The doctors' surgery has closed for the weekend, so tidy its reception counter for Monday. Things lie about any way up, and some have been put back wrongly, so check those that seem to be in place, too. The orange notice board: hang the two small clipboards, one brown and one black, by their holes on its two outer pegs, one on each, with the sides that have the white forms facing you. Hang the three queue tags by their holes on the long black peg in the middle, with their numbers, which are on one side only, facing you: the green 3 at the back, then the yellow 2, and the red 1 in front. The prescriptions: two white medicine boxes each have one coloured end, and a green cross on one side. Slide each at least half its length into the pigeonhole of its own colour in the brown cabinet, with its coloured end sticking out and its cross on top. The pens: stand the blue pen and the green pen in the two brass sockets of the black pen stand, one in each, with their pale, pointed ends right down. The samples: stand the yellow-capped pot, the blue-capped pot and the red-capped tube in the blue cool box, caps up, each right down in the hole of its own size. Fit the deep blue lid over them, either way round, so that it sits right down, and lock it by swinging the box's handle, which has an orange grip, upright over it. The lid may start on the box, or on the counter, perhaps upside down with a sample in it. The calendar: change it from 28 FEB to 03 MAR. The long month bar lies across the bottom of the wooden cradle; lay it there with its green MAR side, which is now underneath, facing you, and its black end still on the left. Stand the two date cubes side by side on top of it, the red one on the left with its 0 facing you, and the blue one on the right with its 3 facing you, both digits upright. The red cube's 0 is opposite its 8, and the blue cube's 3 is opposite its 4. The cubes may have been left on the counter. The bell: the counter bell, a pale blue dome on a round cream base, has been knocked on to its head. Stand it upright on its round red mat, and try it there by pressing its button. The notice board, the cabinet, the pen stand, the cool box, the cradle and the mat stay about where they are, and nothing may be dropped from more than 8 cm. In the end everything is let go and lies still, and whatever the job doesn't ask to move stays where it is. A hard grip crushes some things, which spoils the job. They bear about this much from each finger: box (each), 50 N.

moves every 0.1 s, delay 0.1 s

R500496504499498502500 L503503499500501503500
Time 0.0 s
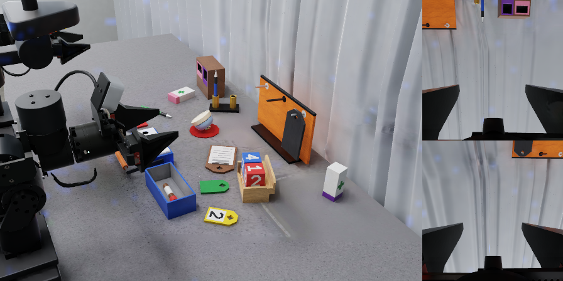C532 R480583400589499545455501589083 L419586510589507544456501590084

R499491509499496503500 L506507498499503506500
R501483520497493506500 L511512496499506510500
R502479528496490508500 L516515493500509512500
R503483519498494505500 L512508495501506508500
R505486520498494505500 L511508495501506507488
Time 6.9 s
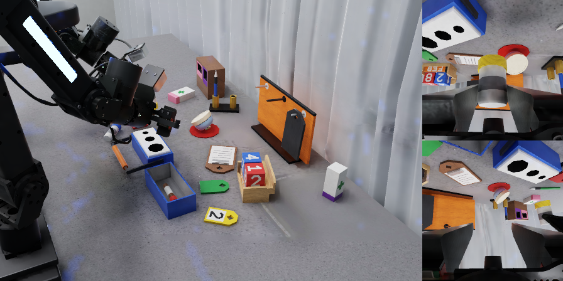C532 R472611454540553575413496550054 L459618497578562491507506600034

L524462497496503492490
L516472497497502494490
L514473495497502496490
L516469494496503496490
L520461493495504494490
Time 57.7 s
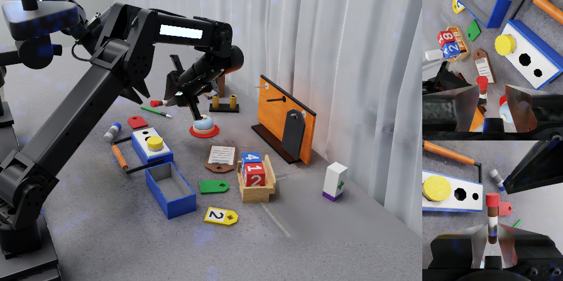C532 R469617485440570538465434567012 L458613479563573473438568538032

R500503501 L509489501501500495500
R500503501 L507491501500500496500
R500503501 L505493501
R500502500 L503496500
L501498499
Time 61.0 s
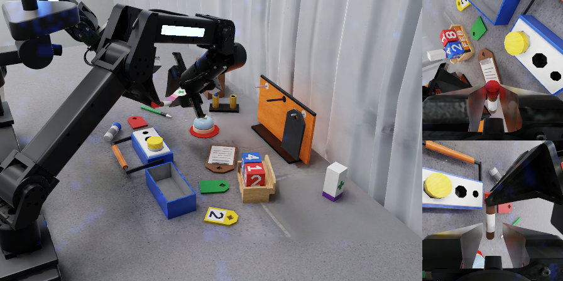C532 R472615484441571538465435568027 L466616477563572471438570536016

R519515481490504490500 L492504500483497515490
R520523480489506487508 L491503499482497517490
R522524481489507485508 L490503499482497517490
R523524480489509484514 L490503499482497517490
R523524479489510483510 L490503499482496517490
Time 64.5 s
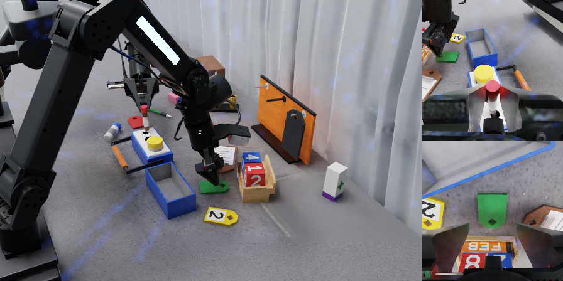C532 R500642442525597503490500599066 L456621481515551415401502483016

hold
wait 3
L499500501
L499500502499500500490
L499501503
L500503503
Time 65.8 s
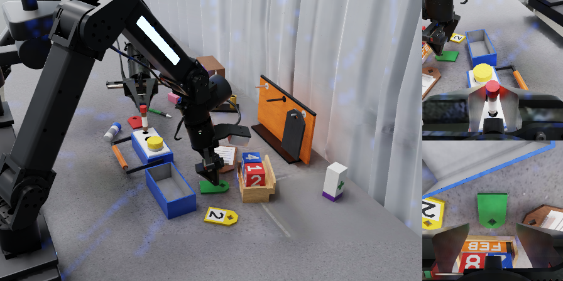C532 R500642442525597503490500599066 L456622482516549414402500482016

L500508501
L501509500
L501509500
L500509500
L500510501
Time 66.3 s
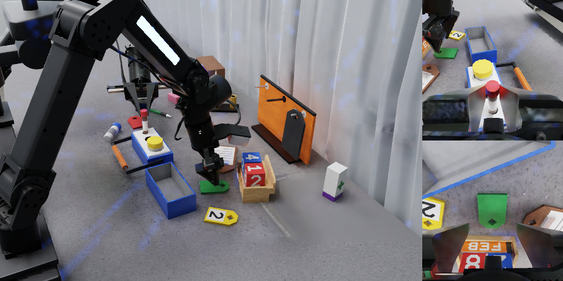C532 R500642442525597503490500599066 L456624482516549414402500482016

L500509501
L501509500
L501510500
L500509500
L500509501
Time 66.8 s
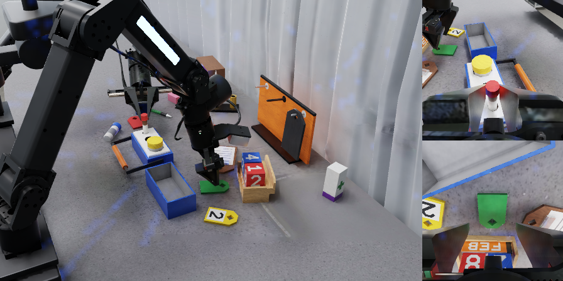C532 R500642442525597503490500599066 L456627482516549414402500482016

L501509501
L501509500
L501509500
L501509500
L500508501
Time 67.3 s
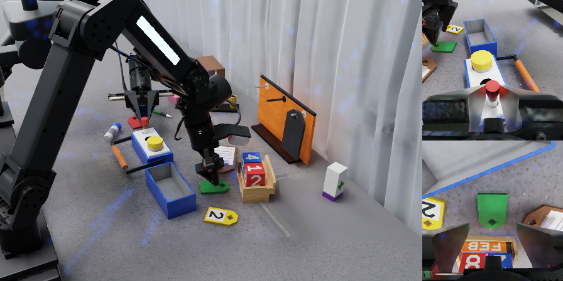C532 R500642442525597503490500599066 L456630482516549414402500482016

L500506501
L500504500
L500504500
L500503500
L500503500
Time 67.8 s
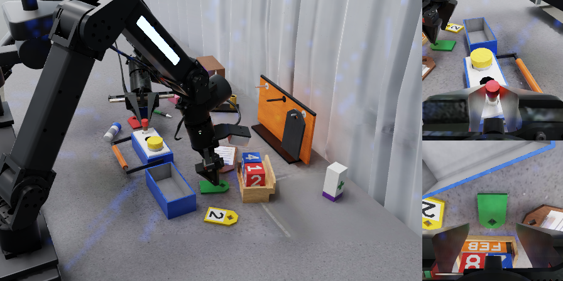C532 R500642442525597503490500599066 L456631482516549414402500482016

L501502500
hold
hold
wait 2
R501503500
R502505501
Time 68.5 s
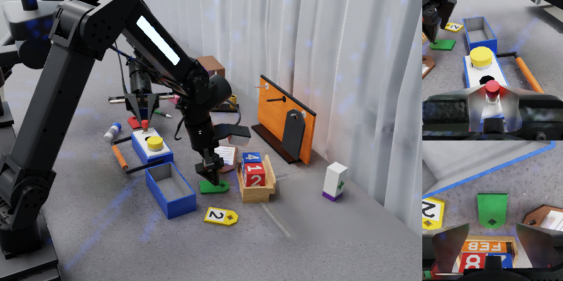C532 R500642442525597503490500599066 L456632482516549414402500482016

R502507501
R503507501
R504506501
R504506501
R504506502
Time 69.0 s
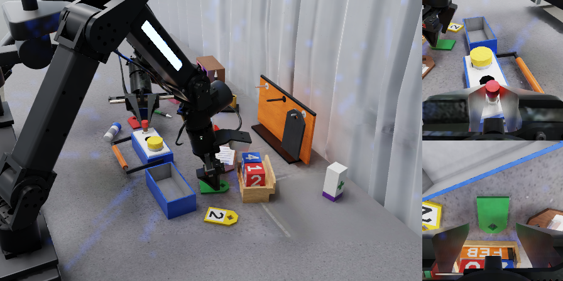C532 R500645441525597502491500600066 L456632482516549414402500482016

R504506502
R504506502
R504505502
R502503502
R502501502
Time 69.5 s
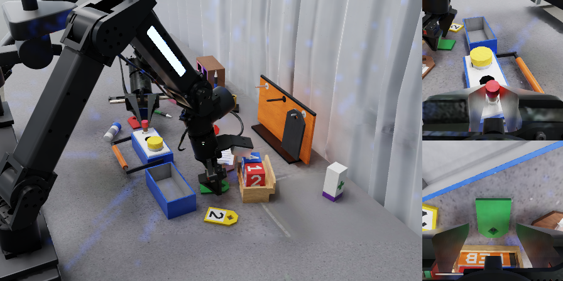C532 R502649442525597502491500600066 L456632482516549414402500482016

R501501502
R501502502
R501501502
R501501501
hold
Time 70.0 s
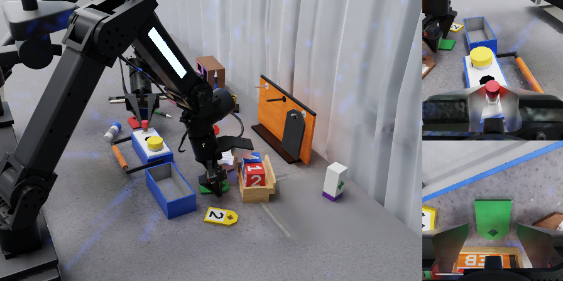C532 R502649442525597502491500600066 L456632482516549414402500482016

hold
hold
hold
R500500501 L500500500500500500519
R500499501 L500500500500500500519
R500499501500500500467 L499500501500500500514
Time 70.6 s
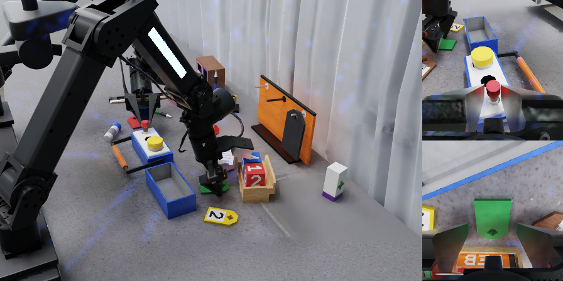C532 R502649442525597502490500600066 L457632482516549415402502482026

R500500501500500500467 L496499501
R499501500500500500480 L495496506
R499501500500500500491 L495492511
R500500500500500500491 L495491515
R500500500500500500491 L493492514
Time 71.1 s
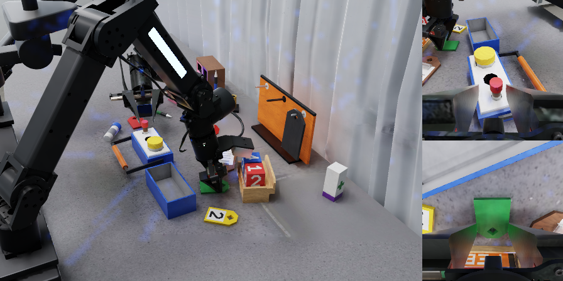C532 R502649442526597502490500600043 L457630486517549415402503482034

R499497500 L490491505501501504500
R500493500 L487489497502501505500
R499484501 L478479488507500507500
R499475502500501501490 L470472481510498509500
R494471509502505504490 L469473480514495510507
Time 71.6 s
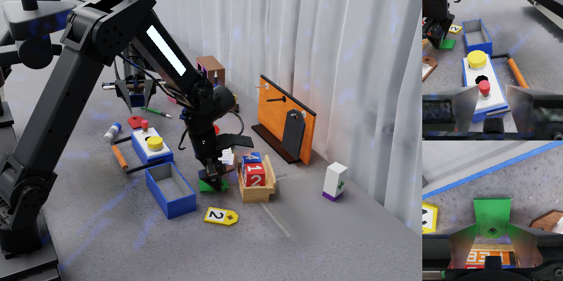C532 R502647442525597502490501600043 L450623486515554417402500482034

R487474514504508508490 L469480483516492511507
R479479520505512512490 L477489490517488510511
R476482522506514513490 L485494495517486509508
R474485524506515514490 L495497500516484507516
R473487523506516516490 L500496502515483505513
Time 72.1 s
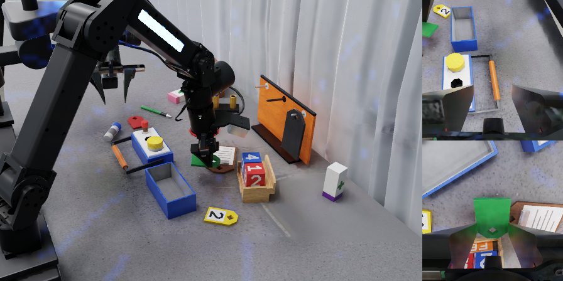C532 R496636451513599507505492600043 L439614479518574435405494468049

R473486523505516516490 L507495506514481503507
R474485523505516516490 L512494508512479501500
R474486523505516515490 L524493511510479499500
R475486522505516515490 L533491512509479498500
R482491514503511510490 L526493510506485498500
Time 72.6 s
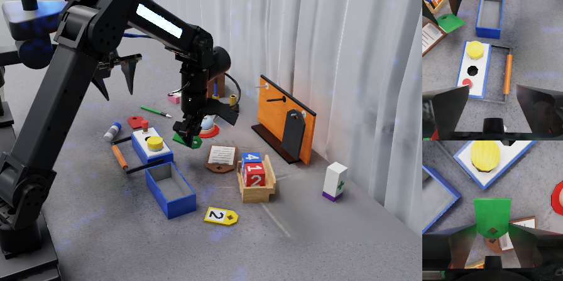C532 R485629463493598517530486594043 L445611481531584456418500443059

R484491513503510510490 L527494510504487498500
R483490515503511510490 L531494511503487498500
R484489516503510510490 L531493509503489497500
R482489517503510511490 L522495507503492498500
R482490516503511511490 L514497505502494499500
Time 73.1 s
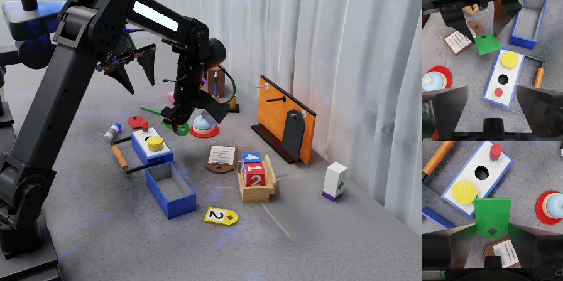C532 R478625471482595525547486587043 L458608484541585466429507430059

R483490515503510510490 L510498504502495499500
R485491513503509509490 L507499504501497499500
R489491512503507507490 L504499503
R491492510502506506490 L502500502
R492492509502505504490 L501499503
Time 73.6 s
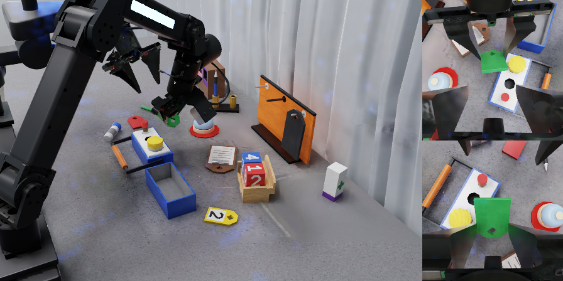C532 R472622476474591532559489580043 L461607485543584468431508428059

R494494507502505504490 L501499503
R494494506501504504490 L501500503
R494494505501503504490 L501499502
R493493506501503504490
R494495505501503503490
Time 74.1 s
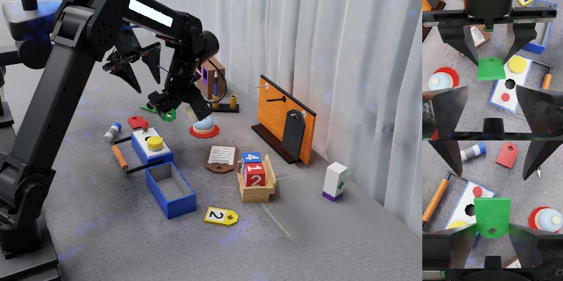C532 R470620480471589535564491576043 L461607485544584468432508427059

R496496503
R498497501
R498496500
R498496500
R498496500
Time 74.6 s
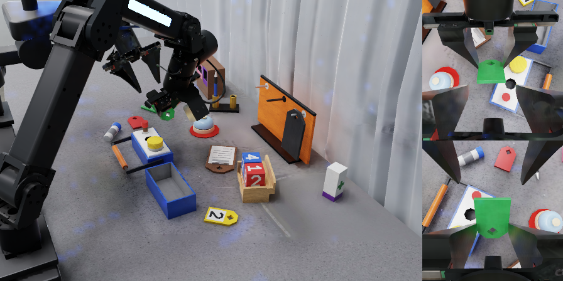C532 R469620481470588537566491575043 L461607485544584469432508427059

R498498500
hold
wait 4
L502503500501500501500
L504506500
L504508499
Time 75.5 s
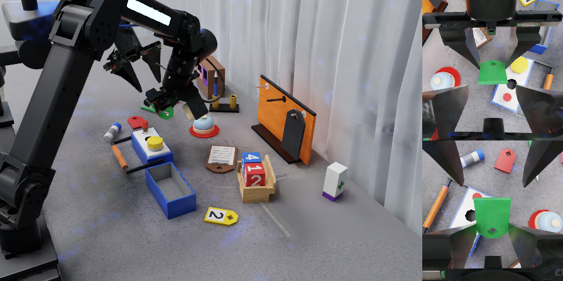C532 R469619481470588537566492574043 L462607485544585470432509427059

L503509497
L505513495
L508519493
L507519493
L505515494
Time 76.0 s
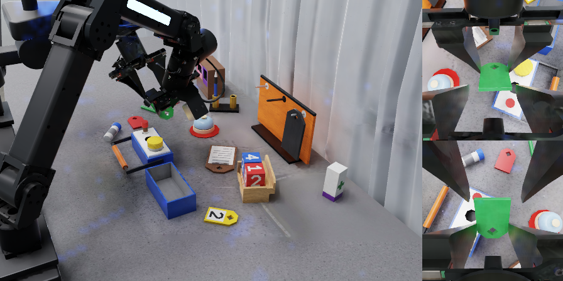C532 R469619481470588537566492574043 L465612484544585470432509427059

L503510496
L501508497
L500506498
L499505498
L498505498500501502475
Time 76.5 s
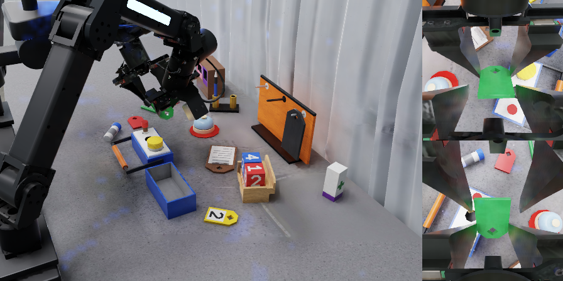C532 R469619481470588537566492574043 L467615483544585470433509427059

L498504498500501502475
L498504499500501502485
L499503501501500501491
L499502501501500501491
L499502501501500501491
R499499500500499501514 L499502501
